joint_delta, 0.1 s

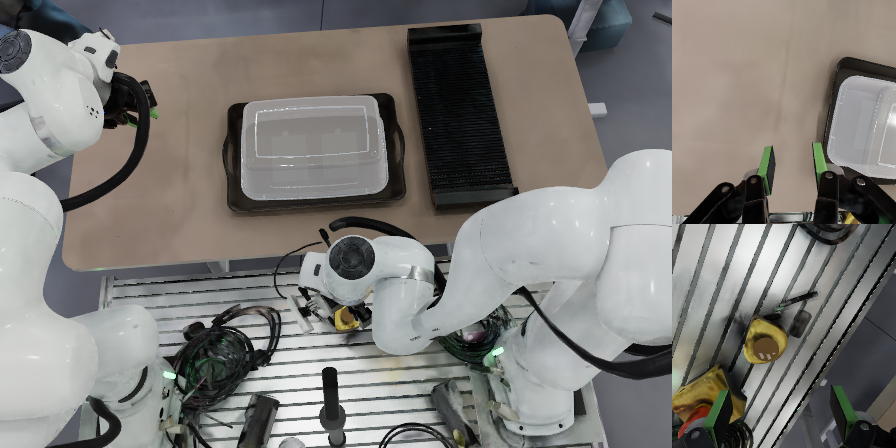R joints 52 -9 21 -160 -8 154 -37, 129 -36 136, 12 3 -99, 87 48 12, 88. L joints 12 -32 -15 -146 -28 132 -2, 456 335 356, 31 -23 -92, 26 -91 31, 39. Camera -239 -13 1327, 41 -1 -91, -7 -100 -2

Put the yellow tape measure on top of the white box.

R519563477512565519408501 L500500500500500500500501
